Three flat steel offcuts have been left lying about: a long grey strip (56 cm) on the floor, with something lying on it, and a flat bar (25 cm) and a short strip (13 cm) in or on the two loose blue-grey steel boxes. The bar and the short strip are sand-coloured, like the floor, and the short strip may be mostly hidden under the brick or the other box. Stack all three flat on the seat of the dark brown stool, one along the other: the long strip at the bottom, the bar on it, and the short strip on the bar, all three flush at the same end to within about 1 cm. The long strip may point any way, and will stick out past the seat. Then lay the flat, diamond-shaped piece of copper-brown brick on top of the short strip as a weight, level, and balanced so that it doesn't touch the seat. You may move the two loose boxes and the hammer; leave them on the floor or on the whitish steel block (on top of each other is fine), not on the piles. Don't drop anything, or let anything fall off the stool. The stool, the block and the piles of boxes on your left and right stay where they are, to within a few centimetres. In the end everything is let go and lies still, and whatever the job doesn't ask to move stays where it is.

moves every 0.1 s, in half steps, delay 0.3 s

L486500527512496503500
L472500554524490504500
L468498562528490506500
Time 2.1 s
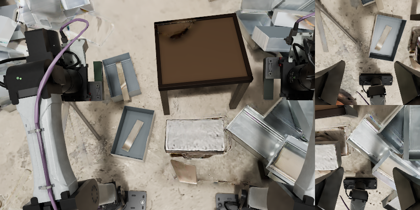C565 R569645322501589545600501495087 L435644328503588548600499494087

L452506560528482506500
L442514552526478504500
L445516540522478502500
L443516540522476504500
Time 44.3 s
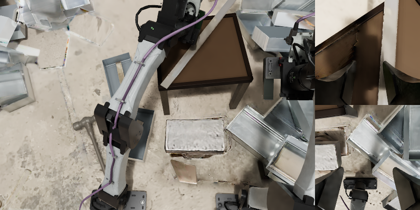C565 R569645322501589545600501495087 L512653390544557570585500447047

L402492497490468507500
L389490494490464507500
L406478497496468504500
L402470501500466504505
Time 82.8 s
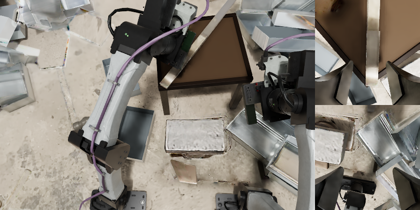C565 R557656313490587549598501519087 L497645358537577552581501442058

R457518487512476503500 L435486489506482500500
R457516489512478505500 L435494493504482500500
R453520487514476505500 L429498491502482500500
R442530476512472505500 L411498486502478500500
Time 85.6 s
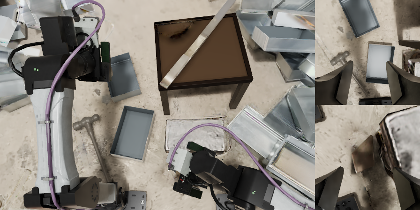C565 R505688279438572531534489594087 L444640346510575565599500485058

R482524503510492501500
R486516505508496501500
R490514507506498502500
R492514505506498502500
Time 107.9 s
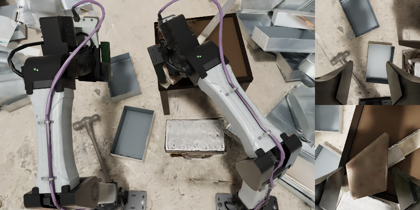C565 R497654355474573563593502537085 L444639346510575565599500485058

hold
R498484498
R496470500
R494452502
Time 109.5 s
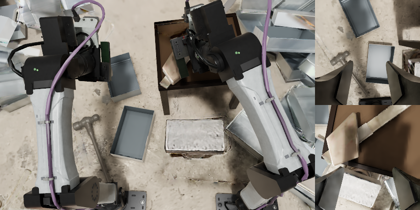C565 R516640347478574564595501532086 L444639346510575565599500485058

R524480494508498503500
R524482494508498503500
R517484491508496503500
R513486489508496501500
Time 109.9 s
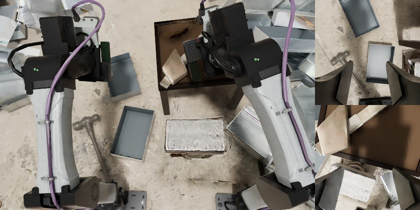C565 R522638344478573565595501531086 L444639346510575565599500485058

R511486491508496501500
R512486495508496501500
R512486495506498502500
R510486495506496502500
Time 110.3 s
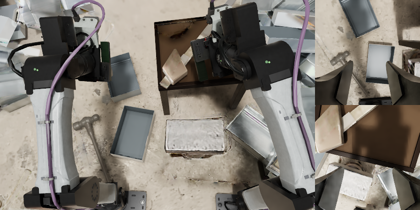C565 R526637343479572566596501529086 L444639346510575565599500485058

R504488496506496502500
R500490494506494502500
R498490494506494502500
R498490494506496502500
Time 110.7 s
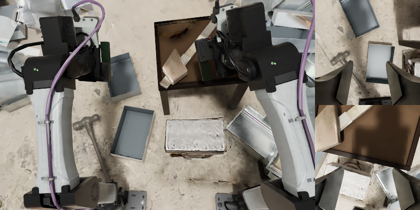C565 R529636343480571567596501528086 L444639346510575565599500485058

R498492496504496502500
R498494498504496502500
R496494500504496502500
R498494502
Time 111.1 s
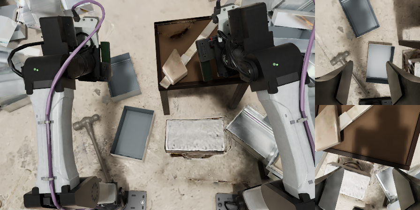C565 R529636342479571567596501528086 L444639346510575565599500485058

R496494504
R498494506
R498496506
R498498504
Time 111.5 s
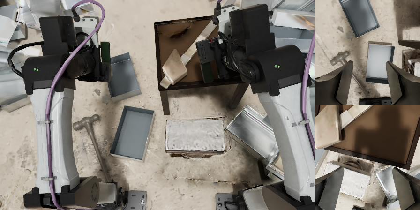C565 R529635341478571567595501530086 L444639346510575565599500485058

hold
hold
hold
hold
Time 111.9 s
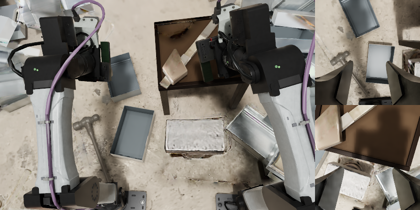C565 R529635342477570568595501530086 L444639346510575565599500485058

hold
hold
hold
hold
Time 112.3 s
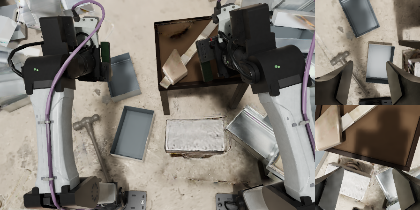C565 R529635342477569568595501530086 L444639346510575565599500485058

hold
hold
hold
hold
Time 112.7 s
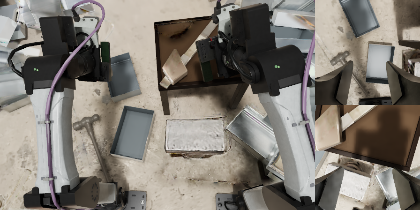C565 R529635342477569568595501530086 L444639346510575565599500485058

hold
hold
hold
hold
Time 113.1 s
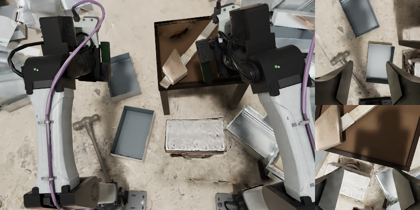C565 R529635342477570568595501530086 L444639346510575565599500485058

done
